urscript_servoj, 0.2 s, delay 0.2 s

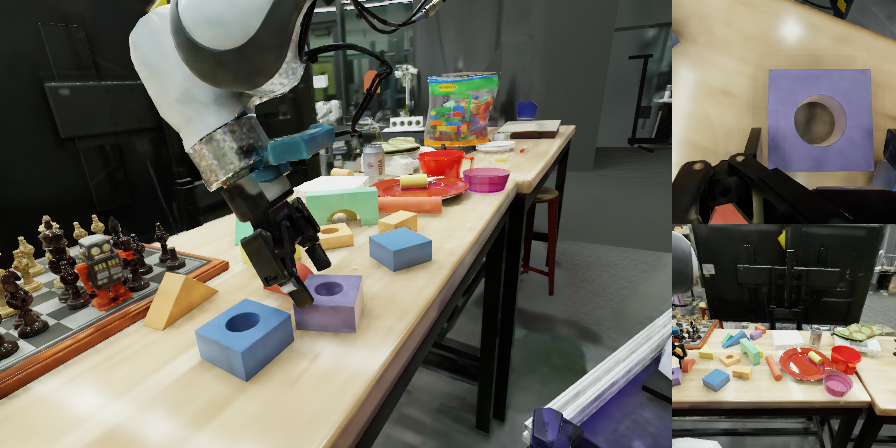R joints 30 22 23 -107 -5 102 10, 304 402 41, -31 -32 -90, -72 69 0, 87. Camera -58 580 261, 81 -48 -33, -53 -84 -8
servoj([0.5317, 0.3776, 0.4072, -1.8728, -0.0897, 1.7721, 0.1798])
rq_move(2)

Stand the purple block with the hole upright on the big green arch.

servoj([0.5277, 0.3698, 0.4063, -1.9276, -0.0913, 1.8211, 0.1697])
rq_move(0)
